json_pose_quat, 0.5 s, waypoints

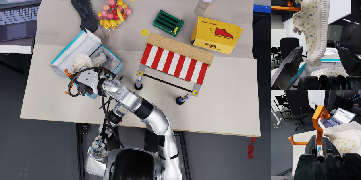R 286 265 297, 16 95 -27, 99 -17 0, 11. L 335 221 171, 35 83 44, 93 -35 -9, 72. Camera 154 24 919, 19 3 -98, 17 -99 1
{"right": {"position": [0.286, 0.265, 0.297], "rotation": [0.390, -0.611, -0.513, -0.461], "gripper": 0.011}, "left": {"position": [0.335, 0.221, 0.171], "rotation": [0.504, -0.455, -0.271, -0.682], "gripper": 0.072}}

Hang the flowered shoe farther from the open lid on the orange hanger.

{"right": {"position": [0.293, 0.248, 0.317], "rotation": [0.391, -0.608, -0.515, -0.460], "gripper": 0.000}, "left": {"position": [0.306, 0.194, 0.148], "rotation": [0.350, -0.536, -0.197, -0.742]}}
